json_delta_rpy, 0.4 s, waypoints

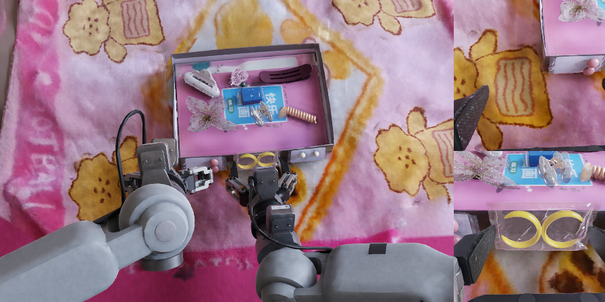R 453 36 26, 83 11 -55, 13 -99 -1, 87. L 400 196 107, 48 6 -88, 12 -99 0, 100. Camera 99 85 1055, 34 1 -94, 3 -100 0

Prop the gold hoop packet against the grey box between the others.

{"right": {"position": {"x": -0.5, "y": -0.6, "z": -0.6}, "rotation": {"roll": 0.0, "pitch": -0.4, "yaw": -0.2}, "grip": 1.00}, "left": {"position": {"x": -0.2, "y": -0.5, "z": -0.1}, "rotation": {"roll": -0.1, "pitch": 0.0, "yaw": 0.0}}}
